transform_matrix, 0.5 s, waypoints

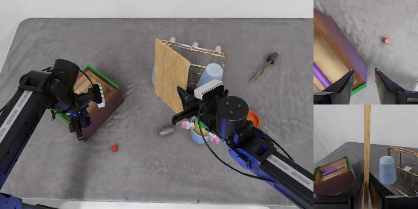R 337 -48 270, 76 59 -27, 54 -81 -24, 6. L 295 228 159, 9 -14 -99, -95 -32 -4, 34. Camera 1 -6 864, 44 3 -90, 2 -100 -3
right matrix: 0.358 0.540 0.762 0.337 -0.039 -0.806 0.590 -0.048 0.933 -0.242 -0.268 0.270; gripper: 0.006
left matrix: 0.305 -0.948 0.088 0.295 -0.938 -0.315 -0.144 0.228 0.164 -0.039 -0.986 0.159; gripper: 0.034

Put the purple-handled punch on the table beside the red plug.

right matrix: 0.355 0.543 0.761 0.337 -0.039 -0.804 0.593 -0.047 0.934 -0.240 -0.264 0.272; gripper: 0.000
left matrix: 0.554 -0.818 0.155 0.331 -0.794 -0.575 -0.197 0.274 0.250 -0.014 -0.968 0.178
